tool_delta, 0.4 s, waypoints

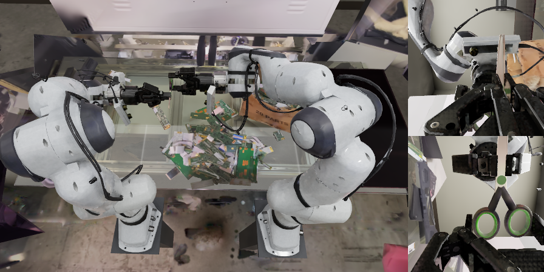R -129 768 636, -100 0 2, 0 -100 -1, 73. L -137 772 569, 100 0 -2, 0 100 0, 11. Camera 1129, 0 89 46, 100 0 0

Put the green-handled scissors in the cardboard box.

R500500500500500500460 L500500499500500500540
